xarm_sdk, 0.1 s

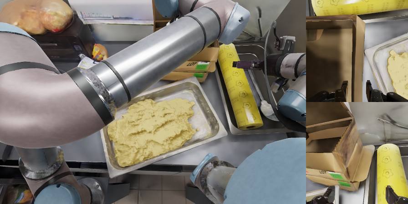R 521 -330 234, 60 37 -71, 23 -93 -29, 87. L 592 -108 266, 8 0 -100, -100 2 -8, 35. Camera 81 2 769, 43 4 -90, 4 -100 -3
right.set_servo_cartesian([520.6, -329.8, 233.6, -157.8, -40.1, -0.5])
right.set_gripper_position(847)
left.set_servo_cartesian([591.8, -107.9, 265.7, -175.4, 0.0, -91.3])
left.set_gripper_position(337)

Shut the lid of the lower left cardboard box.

right.set_servo_cartesian([520.5, -330.0, 233.6, -157.9, -40.0, -0.5])
right.set_gripper_position(850)
left.set_servo_cartesian([578.8, -108.3, 285.8, -170.9, -0.1, -92.7])
left.set_gripper_position(149)
